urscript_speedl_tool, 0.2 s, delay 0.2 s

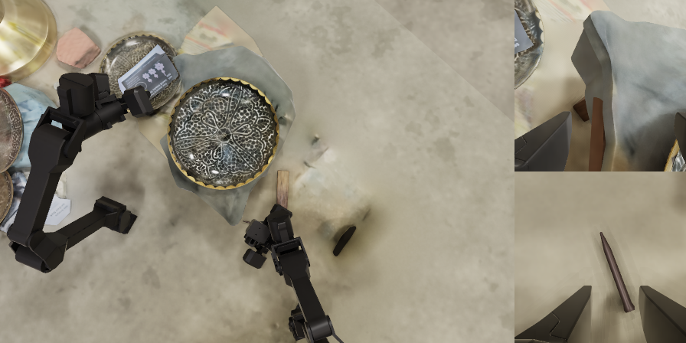R 2 1076 65, -44 81 38, 52 -11 85, 24. L -282 781 356, 42 63 65, 85 -52 -4, 52. Camera 1113, 0 98 22, 100 0 0

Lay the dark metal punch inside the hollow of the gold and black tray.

speedl(in_tool([-0.001, 0.000, 0.019, 0.00, 0.00, 0.00]), a=5) # right
rq_move(185) # right
speedl(in_tool([0.000, 0.000, 0.000, 0.00, 0.00, 0.00]), a=5) # left
rq_move(98) # left
